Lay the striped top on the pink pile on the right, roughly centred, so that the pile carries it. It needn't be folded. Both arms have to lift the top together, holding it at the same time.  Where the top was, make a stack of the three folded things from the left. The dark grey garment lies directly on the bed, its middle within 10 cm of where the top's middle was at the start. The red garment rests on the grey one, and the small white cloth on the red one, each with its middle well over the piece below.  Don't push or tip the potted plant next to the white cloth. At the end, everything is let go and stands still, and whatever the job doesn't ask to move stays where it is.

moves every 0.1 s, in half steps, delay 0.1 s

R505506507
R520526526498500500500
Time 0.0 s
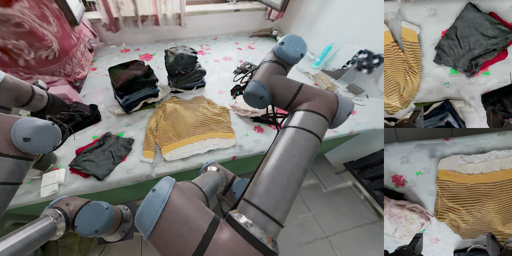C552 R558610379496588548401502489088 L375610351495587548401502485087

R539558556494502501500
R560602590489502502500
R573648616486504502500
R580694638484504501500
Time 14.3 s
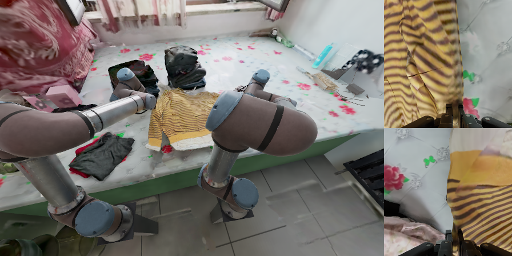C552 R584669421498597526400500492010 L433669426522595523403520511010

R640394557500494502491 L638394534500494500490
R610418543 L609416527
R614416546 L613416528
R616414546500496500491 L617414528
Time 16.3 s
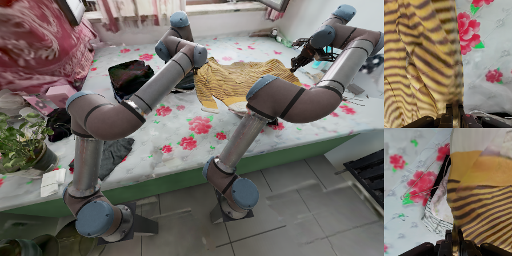C552 R656616451498596528401503485010 L506616446524592531403524505010

R563498523509498495491 L564494517509498495490
R553510519507500497491 L554508515507498495490
R548518518 L548514514505498497490
R548520518505500497491 L544518514505500497490
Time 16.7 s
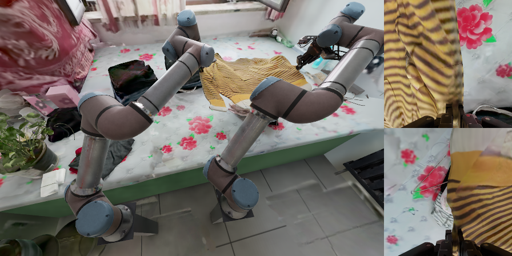C552 R663615453500595531401505484010 L513616447526591533403525505010

R546522518 L542520513
R542522515 L539518511505500497490
R540524515503498496491 L539522511
R538526515 L539524511
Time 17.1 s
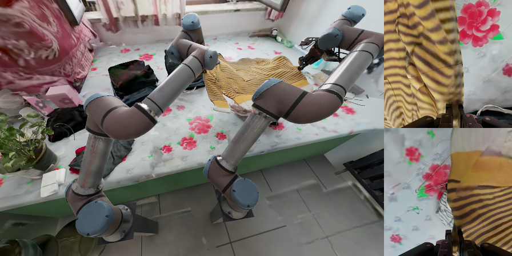C552 R668618456501595533401506484010 L518618449527590535404527506010

R538528515505498497491 L539526511505500497490
R540530515 L539528511
R540530513505500497491 L539528511
R540532513 L537532510505498497490
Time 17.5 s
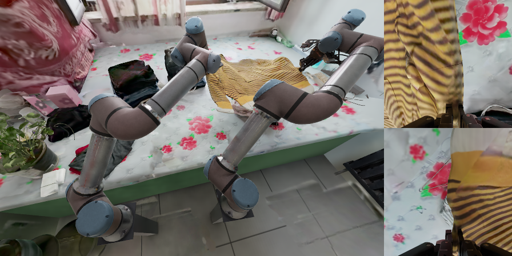C552 R672621457501594534402507484010 L522621450528589536404528506010

R540530513505500497491 L537532510
R538530513 L537530510
R538530515505500495491 L537530510505500497490
R538530515505500495491 L537530510
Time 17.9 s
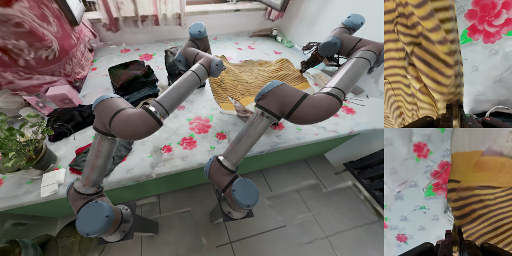C552 R677625459503594535402509484010 L527625451528588537404529506010

R538532515507500495491 L537528510
R538534515507500495491 L537532510503500496490
R538534513507500495491 L539532511
R540534513507500495491 L538530513505498497490
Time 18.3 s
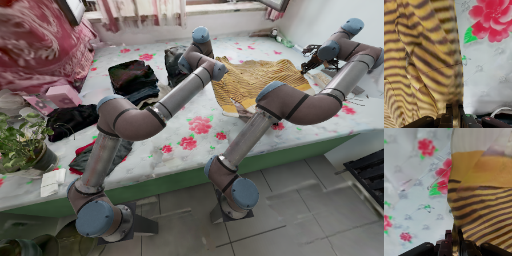C552 R682629461505593538402512484010 L531629453530587538405530506010

R540534513507500495491 L538530513
R538534513507498495491 L537528510
R538534513505498495491 L537528510505500497490
R538534513505498497491 L537528510
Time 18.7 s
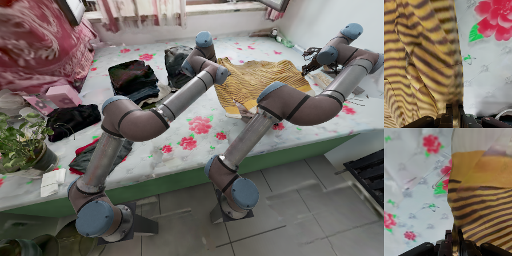C552 R685632462506591540402514484010 L535632454530587540405530506010

R538534513505500497491 L539528511505500497490
R538534513 L538530513
R538530515505500497491 L538530513505500497490
R540532515 L538530513
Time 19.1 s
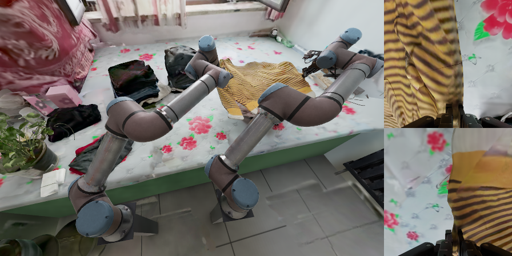C552 R690636464508591541402515484010 L540636455531586541405532506010

R540532515503500496491 L538530513505500497490
R538530513 L537528510
R538532513505500495491 L535530510505500495490
R536532512505500495491 L535530510505500495490
